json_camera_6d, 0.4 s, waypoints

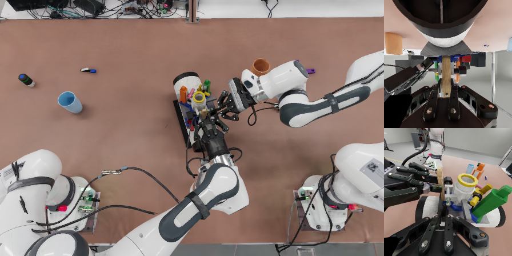R 95 -61 928, -73 36 58, -29 -93 21, 11. L 46 -45 858, -28 -85 45, -96 26 -10, 24. Camera 1038, 0 -35 -94
{"right": {"position": [0.095, -0.061, 0.928], "rotation": [-0.614, 0.011, -0.789, -0.293, -0.932, 0.215], "gripper": 0.011}, "left": {"position": [0.046, -0.045, 0.858], "rotation": [0.036, 0.460, 0.887, -0.960, 0.262, -0.096], "gripper": 0.024}}

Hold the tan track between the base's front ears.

{"right": {"position": [0.093, -0.061, 0.928], "rotation": [-0.614, 0.013, -0.789, -0.293, -0.932, 0.214], "gripper": 0.000}, "left": {"position": [0.046, -0.045, 0.858], "rotation": [0.038, 0.461, 0.887, -0.960, 0.263, -0.096], "gripper": 0.000}}
